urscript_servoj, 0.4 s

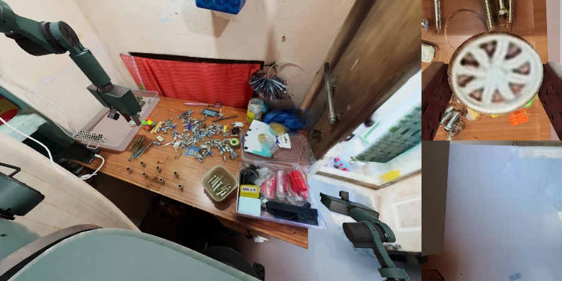R joints 118 -88 72 76 -9 -52 -158, 598 -408 -308, 58 -2 -81, 0 -100 2, 86. L joints -96 80 118 -116 4 -49 33, 512 461 100, 1 0 -100, 11 99 0, 40. Base. Head 20 55. Camera 257 19 467, 53 27 -80, 32 -94 -10
servoj([2.0601, -1.5409, 1.2614, 1.3185, -0.1503, -0.9045, -2.7601]) # right
rq_move(0) # right
servoj([-1.6762, 1.3919, 2.0595, -2.0167, 0.0744, -0.8601, 0.5797]) # left
rq_move(137) # left
set_base([0.000, 0.000, 0.0000])
set_head([0.3484, 0.9599])

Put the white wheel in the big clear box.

servoj([-1.6697, 1.3571, 2.0716, -1.9949, 0.0981, -0.8620, 0.7051]) # left
rq_move(255) # left
set_base([0.000, 0.000, -0.0002])
